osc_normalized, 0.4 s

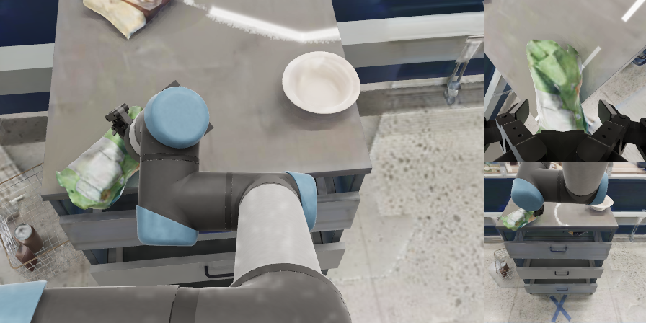R 640 129 105, 39 31 -87, -68 -54 -50, 85. Camera 118 16 929, 50 -7 -86, -13 -99 0

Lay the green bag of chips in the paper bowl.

[-0.011, 0.076, -0.017, 0.003, 0.002, 0.040, -1.00]
